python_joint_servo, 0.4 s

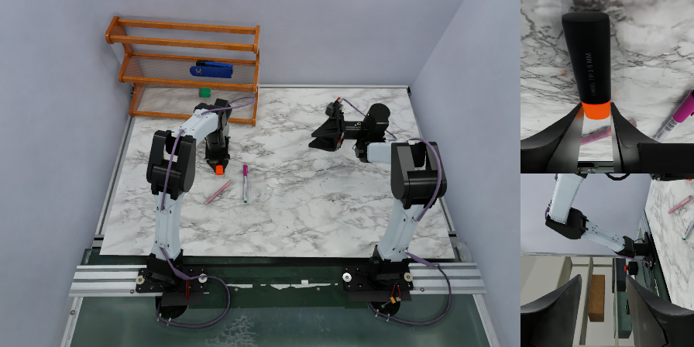R joints 2 115 61 59 -87 94, 363 -117 196, 1 100 0, 1 0 -100, 43. L joints -17 126 98 -62 1 -17, 369 184 14, -1 0 -100, 2 -100 0, 24. Camera -171 52 941, 49 -1 -87, -1 -100 1
right.servo_j([0.040, 1.998, 1.057, 1.035, -1.521, 1.646])
right.gripper.move(0.043)
left.servo_j([-0.299, 2.206, 1.718, -1.078, 0.014, -0.302])
left.gripper.move(0.024)

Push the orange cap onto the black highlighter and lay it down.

right.servo_j([0.040, 2.001, 1.053, 1.034, -1.518, 1.643])
left.servo_j([-0.298, 2.203, 1.719, -1.071, 0.017, -0.305])
left.gripper.move(0.000)
